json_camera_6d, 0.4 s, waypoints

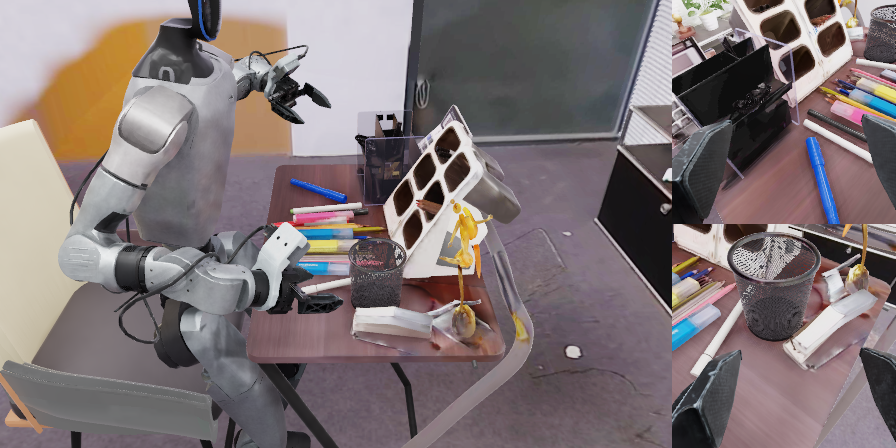R -21 93 845, 75 7 65, 57 42 -70, 72. L -45 -226 1186, 75 57 -34, -65 53 -54, 75. Camera 654, -1 -82 -57
{"right": {"position": [-0.021, 0.093, 0.845], "rotation": [0.325, -0.904, -0.279, 0.570, 0.422, -0.705], "gripper": 0.072}, "left": {"position": [-0.045, -0.226, 1.186], "rotation": [0.126, -0.626, -0.770, -0.652, 0.533, -0.540], "gripper": 0.075}}

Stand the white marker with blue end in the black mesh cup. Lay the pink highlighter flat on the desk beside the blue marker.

{"right": {"position": [-0.031, 0.088, 0.856], "rotation": [0.245, -0.967, -0.063, 0.834, 0.244, -0.495], "gripper": 0.064}, "left": {"position": [-0.046, -0.206, 1.174], "rotation": [-0.043, -0.448, -0.893, -0.799, 0.553, -0.239], "gripper": 0.073}}
